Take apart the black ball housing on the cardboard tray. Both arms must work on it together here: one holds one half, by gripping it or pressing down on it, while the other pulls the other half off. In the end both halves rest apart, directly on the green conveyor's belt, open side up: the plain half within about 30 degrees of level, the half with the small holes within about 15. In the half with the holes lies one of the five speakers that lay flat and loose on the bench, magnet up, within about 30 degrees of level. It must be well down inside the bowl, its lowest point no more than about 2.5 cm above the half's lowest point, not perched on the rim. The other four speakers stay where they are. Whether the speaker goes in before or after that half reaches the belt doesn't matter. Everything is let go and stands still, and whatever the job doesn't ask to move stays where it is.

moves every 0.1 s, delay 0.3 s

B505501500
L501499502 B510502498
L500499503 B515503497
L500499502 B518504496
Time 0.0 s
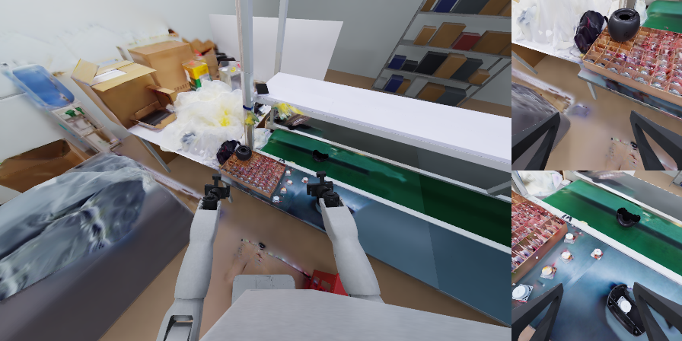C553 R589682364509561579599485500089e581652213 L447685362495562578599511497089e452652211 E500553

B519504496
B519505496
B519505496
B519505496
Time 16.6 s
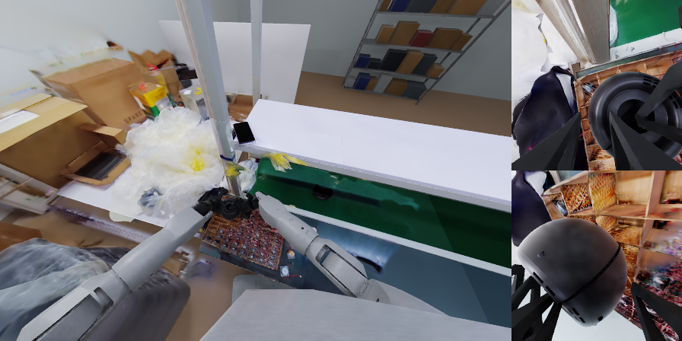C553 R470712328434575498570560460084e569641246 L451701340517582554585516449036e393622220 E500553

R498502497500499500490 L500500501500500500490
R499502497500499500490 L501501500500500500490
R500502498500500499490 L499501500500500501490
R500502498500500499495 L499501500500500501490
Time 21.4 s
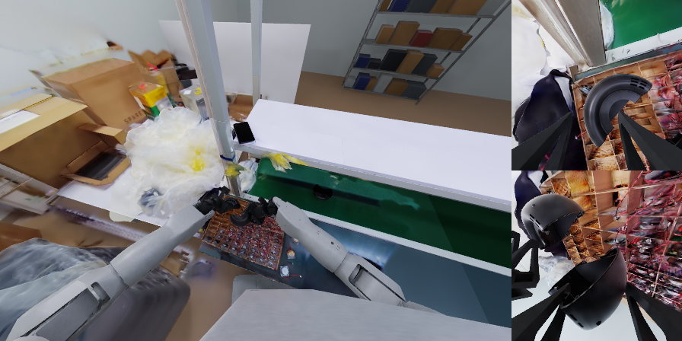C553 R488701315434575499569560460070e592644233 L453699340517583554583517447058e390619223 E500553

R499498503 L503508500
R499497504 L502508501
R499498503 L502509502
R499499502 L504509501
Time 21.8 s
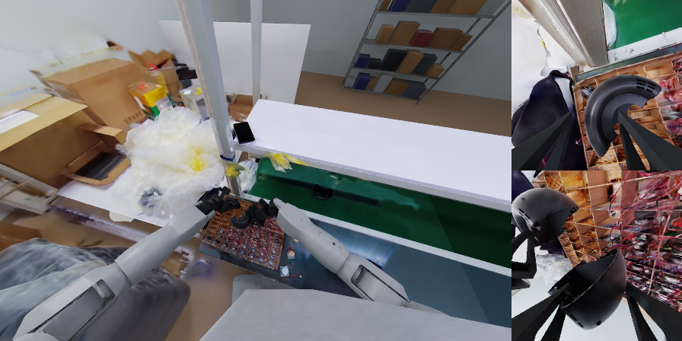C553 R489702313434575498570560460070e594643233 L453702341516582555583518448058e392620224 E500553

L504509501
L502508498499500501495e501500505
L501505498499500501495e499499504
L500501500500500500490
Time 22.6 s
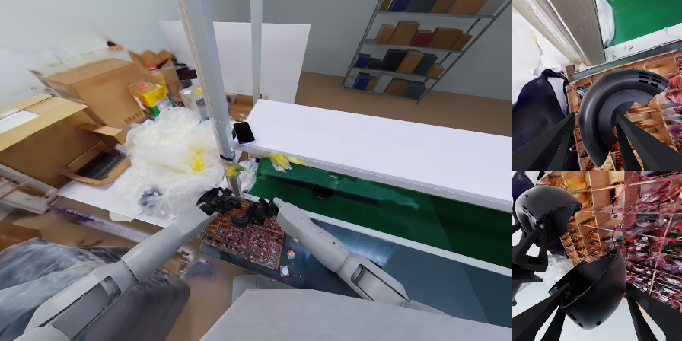C553 R488701314434575498569560460070e594643234 L455706342516582555583519448046e393621226 E500553

L500501499500500500495
L500501500500500500495
L500501500500500500495
L500500500500500500505
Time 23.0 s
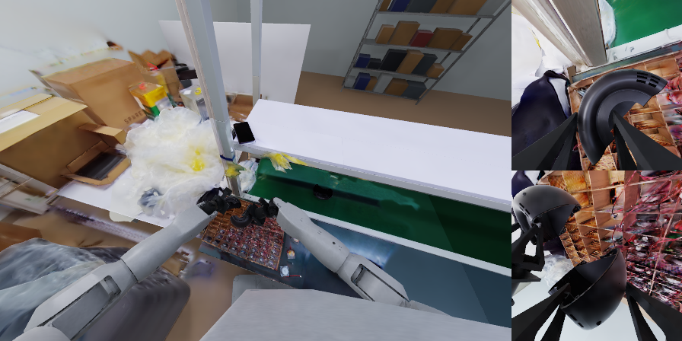C553 R488701314434575498569560460070e594643234 L454705342516582555583519448044e393620226 E500553

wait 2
L500498500
L500496500
L499492500
L499488501
L499491501
L499496500
hold
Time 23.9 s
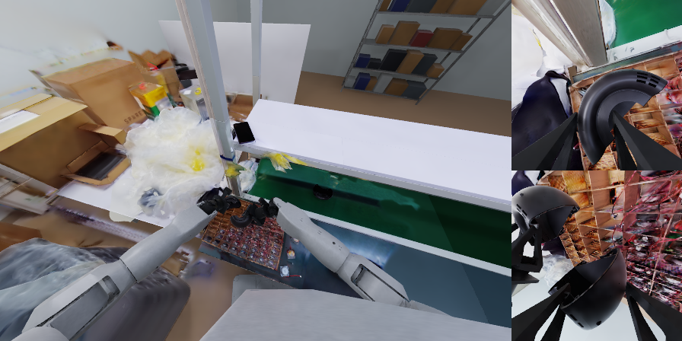C553 R488701314434575498569560460070e594643234 L454703342516582555583519448044e392620226 E500553

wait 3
R514501502502500501500 L515500501500496496500
R527502505504501502500 L530500501500493491500
R539505506505502502500 L543501499499493488500
R544509506506502501500 L550505496498494487500
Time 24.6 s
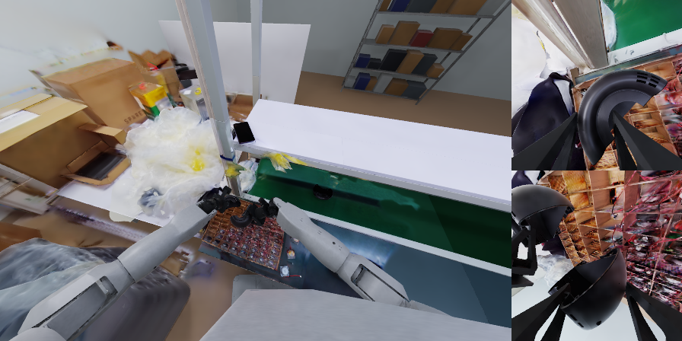C553 R488700315433574499568562461070e596643233 L454701343515582555584519450044e394621225 E500553

R542510502506501501500 L546505499498493487500
R535507501505501501500 L538503503499493489500
R535506504506502501500 L535503505498493489500
R537506507507502502500 L535504506498492488500
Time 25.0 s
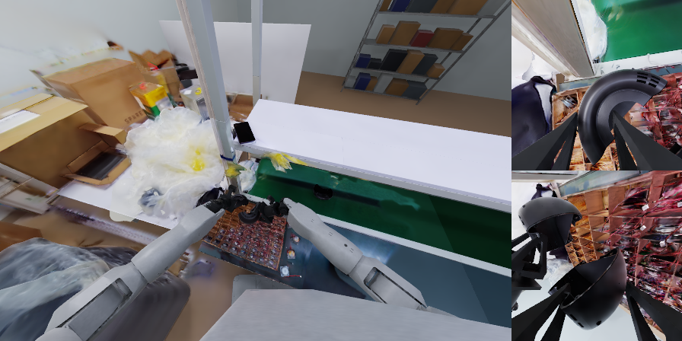C553 R503701319430571508565568465070e604641230 L470702343522580556591504458044e402628224 E500553

R536506506507502501500 L532504508498492489500
R538509506507502500500 L534505507497493489500
R537509507507502500500 L535506508497493488500
R534508507507502500500 L531505509497493489500
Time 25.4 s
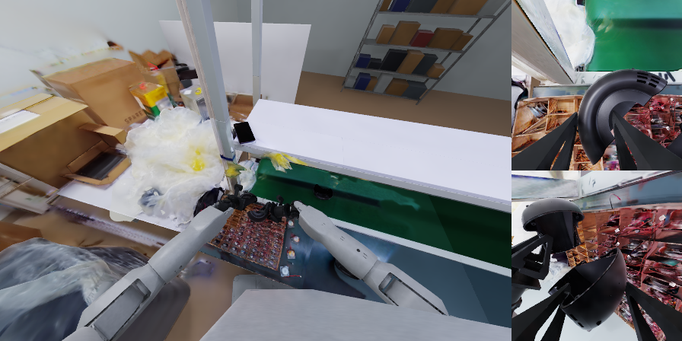C553 R516702322428568517561573470070e613638226 L482702346527577557594490469044e412635224 E500553

R537509509508503499500 L530505509496493489500
R537508511508504499500 L530506510496493488500
R535509510507503499500 L527506510497493489500
R535510511508503498500 L527506509496493489500
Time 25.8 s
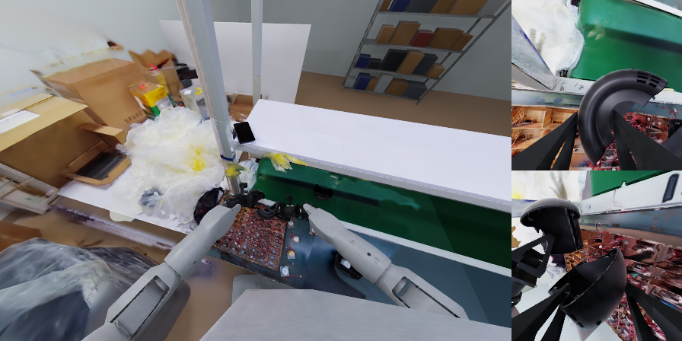C553 R528704327428564527559577477070e620636224 L493704349534576556594474478044e423640225 E500553

R536509514510504498500 L527506510495492489500
R534509513509504498500 L525505512496493489500
R534510513509504496500 L526505512496493489500
R535510516510505495500 L525505512495493489500
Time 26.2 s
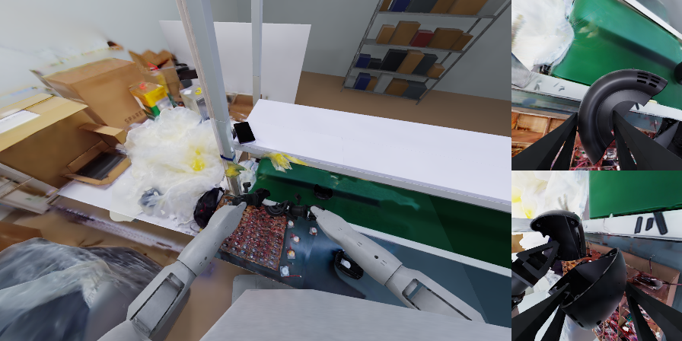C553 R540706332430560538559579484070e625633222 L502708352539574555591459491044e434643227 E500553

R531508515510505496500 L522505512495493490500
R531509517510505496500 L525505512495493489500
R531510518511505495500 L525506513494492488500
R525509516508504495500 L521506511495494490500
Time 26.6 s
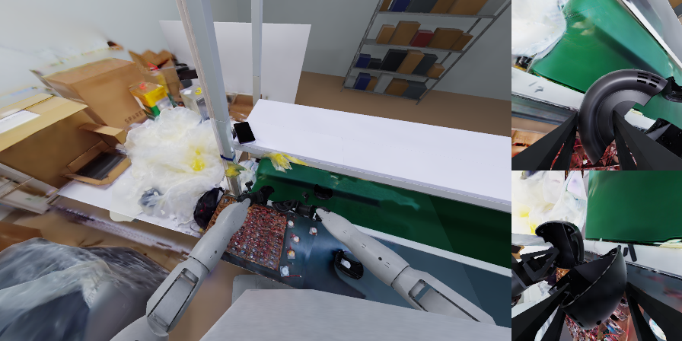C553 R551708338435557549561578491070e628632221 L509710356543572554586448501044e443645229 E500553

R524509517509504494500 L522506512494494489500
R524507523511505493500e490506503 L522508513493492487500
R519505519508505494500e490506502 L517504512495493491500
R515508518508505494500 L521504510495494490500
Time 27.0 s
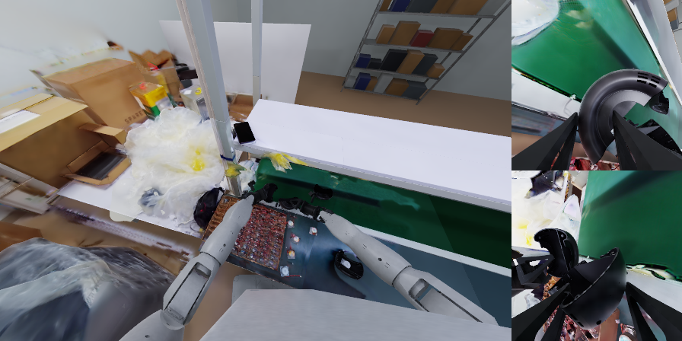C553 R563713345442553562567574498070e627632222 L517713360548570553576436515044e455645233 E500553

R515511519510505492500 L523507512492492487500
R520513525511507489500 L523511514490490486500
R520510528511507489500 L524509514490490486500
R510504519507504493500 L518504508495494491500
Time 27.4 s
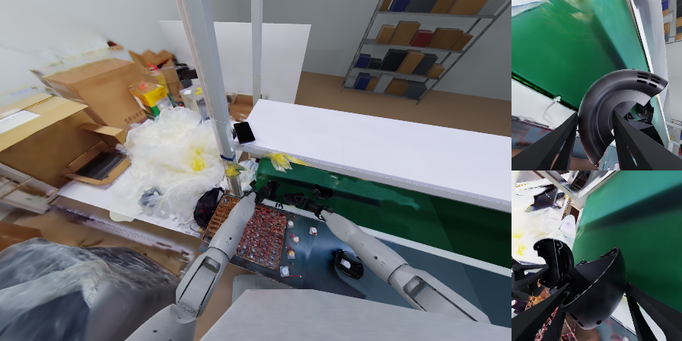C553 R572715353453549573575566503070e624633224 L522717364553568552563428530044e463644238 E500553

R506503518506504494500 L517503508496495492500
R508504517507504492500 L513505508494494491500
R509508516506504492500 L510509508493494491500
R503510510503502496500 L509507505497497495500
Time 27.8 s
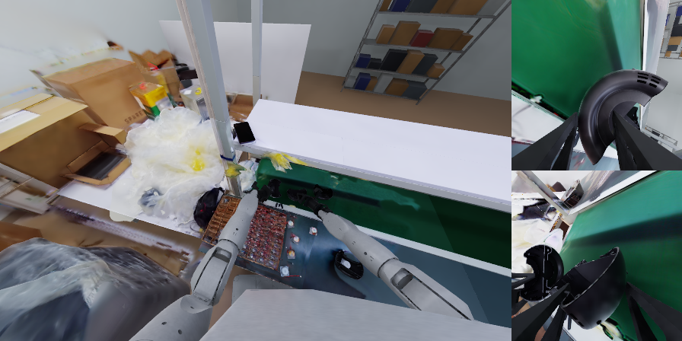C553 R579717362464545582582556505070e619635228 L529719368557564551548424543044e473641244 E500553

R500511504 L507507503
R499511501 L504508502e497496510
R498511499 L502509501e494496510
R498509500e490505501 L500507502
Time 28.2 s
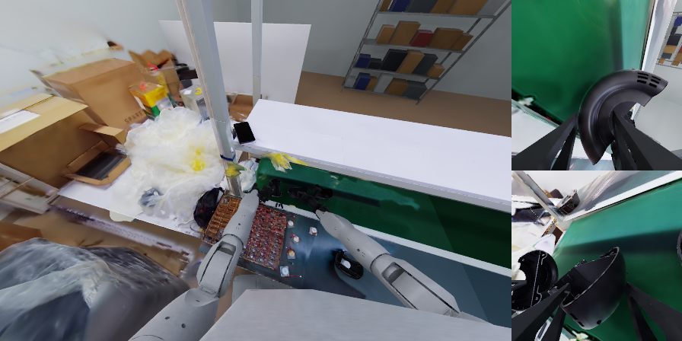C553 R582721366471543586586550505070e616636231 L531724370559563550539423550044e476639249 E500553

R498507501 L495506504
R497507500 L497506503
R498509499 L500506502
R499507499 L502504501
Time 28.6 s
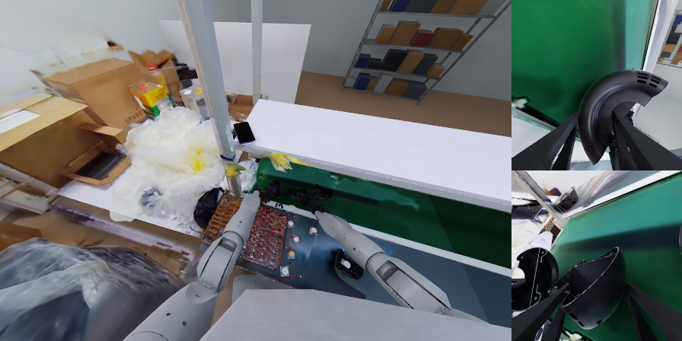C553 R582724366471542586586550505070e613637233 L532727370559563550540423551044e475638251 E500553

R499504500 L502500501
R499503498 L503499500
R499503498 L504499501
R499504498 L503499500
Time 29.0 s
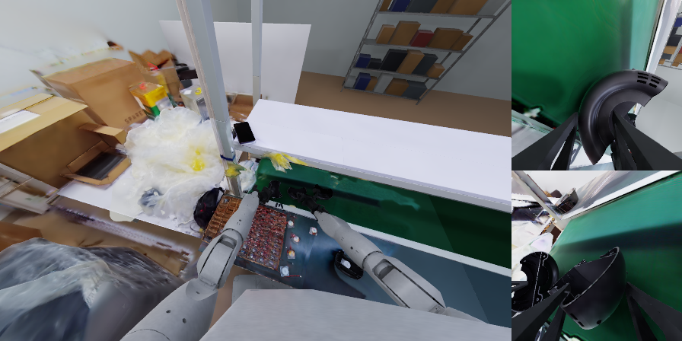C553 R581725367470541586586550506070e611638234 L530730370558564550539424551044e475637253 E500553

R499503498 L504498501
R499503498 L502499500
R500502499
hold
hold
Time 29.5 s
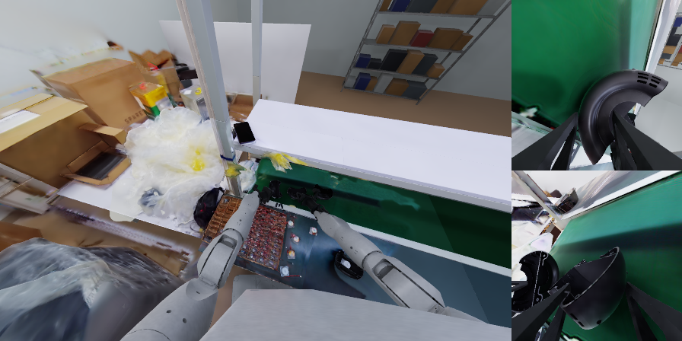C553 R581725367470542586586550505070e611638234 L531729370559563550539423551044e475637253 E500553

R500501499499500500521 L500500500500500500521
R500501499500500500521 L500501500500500500521
R500499501501500500514 L500501500500500500515
R500498501
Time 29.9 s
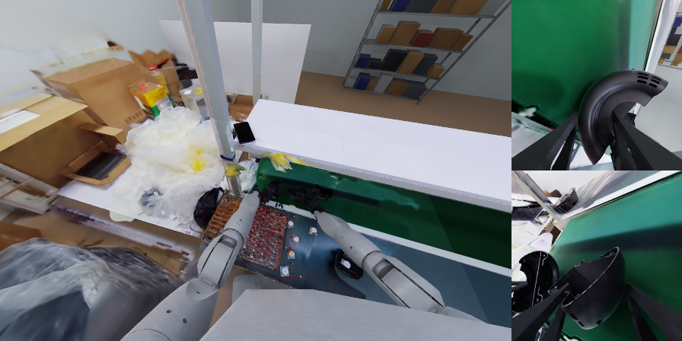C553 R581726367471543586586550505075e611638234 L531729370559563550539423551049e476637253 E500553

hold
hold
hold
R503498492 L495494496
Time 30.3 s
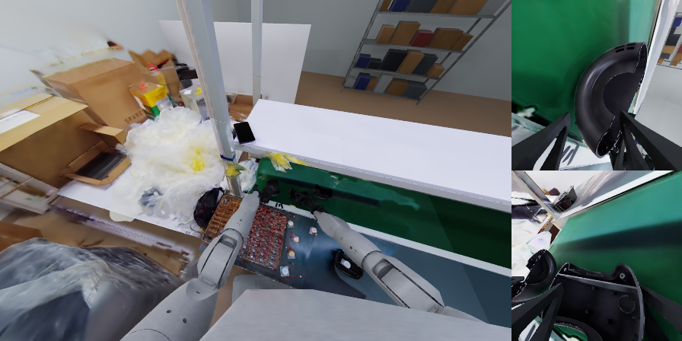C553 R581726367471543586587550505089e611638234 L531729370559563551539423550063e475637253 E500553

R505496485 L489488491
R508495476 L486482487
R516497470 L480489479
R517495467493503495495 L480489474
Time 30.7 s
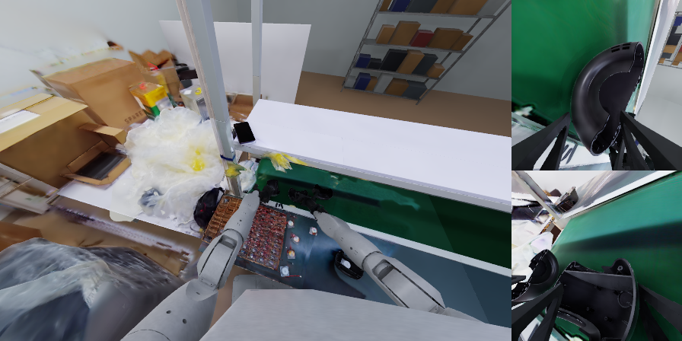C553 R580725366470542586586551506089e612638232 L531726371559563551540423550063e475638251 E500553

R514494467488506491495 L483485472
R507489469486505490490 L486480471
R505489470486505490493 L486478471
R505490472485505491490 L485478471e481509463
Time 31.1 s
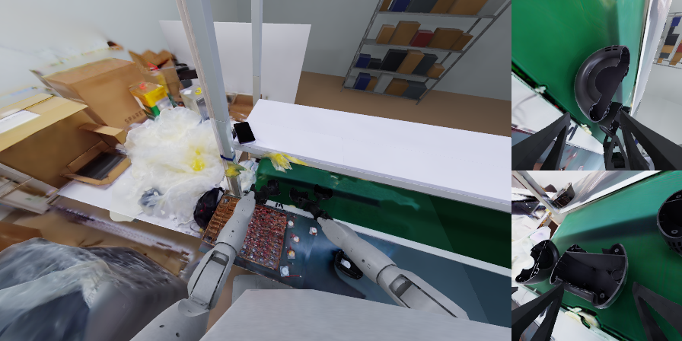C553 R584724352477551583590544498084e621635221 L525718363558563551540423550063e468644237 E500553

R506492472485505491493e511495484 L484480470e481507464
R506493472485504492490e507497486 L483480471
R503497469484504493493 L485479470
R502500467482503494490 L490488481
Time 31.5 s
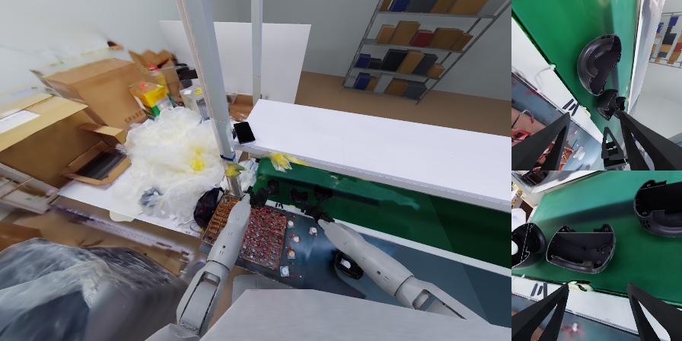C553 R586720343489567573594531485072e628632215 L521709354559563551539423550063e463647225 E500553

R504498470482503494493 L497498490
R506497472483503495492 L498505496
R506498472483503497500
R505501471483503499500 L498501500
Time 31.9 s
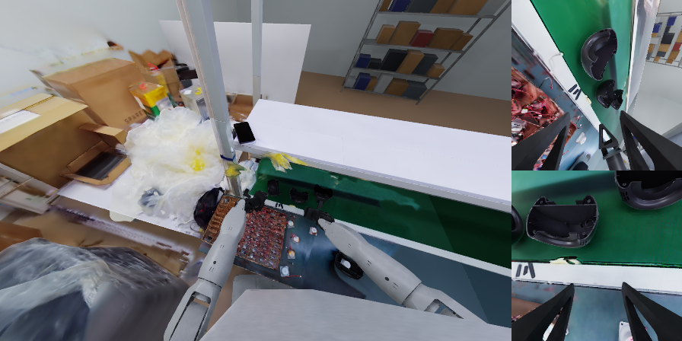C553 R587719329502585552595514473057e630631211 L517703345559563551539423550063e459649214 E500553

R505504472485502499500e495504493 L498501500
R505503478488501500500e495504493
R503504482491501501500
R497505484492501502500
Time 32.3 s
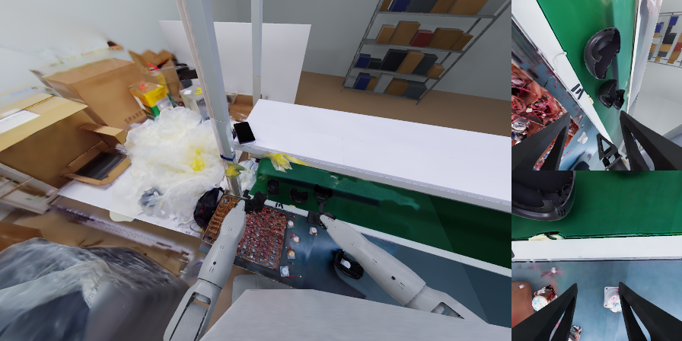C553 R591719318507595531594504467053e630631209 L517703345559563551539423550063e459649214 E500553

R500504487494501501500
R501502490495501501500
R503502492496501501500
R503502492496500501500e509494504
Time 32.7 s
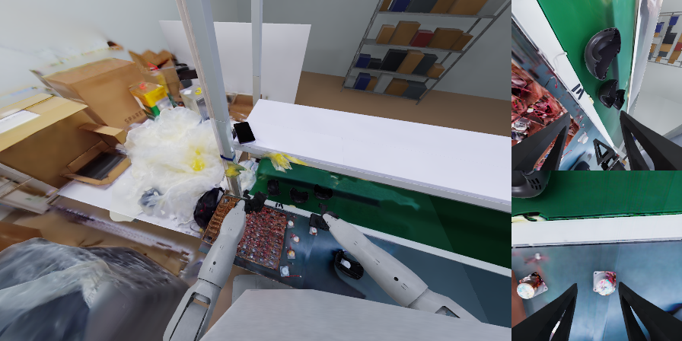C553 R591720313506597522594501465053e629632208 L517703345559563551539423550063e458649214 E500553

R502502491496500500500e511493506
R505501492496500499500
R508498500
R505497503
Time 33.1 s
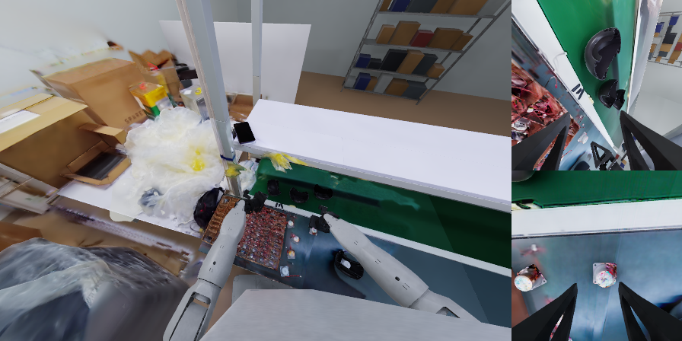C553 R589722307504599514594501465053e630631208 L517703345559563551539423550063e458649214 E500553

R502499501e505496505
R502500500e505496504
R504499502
R504498503
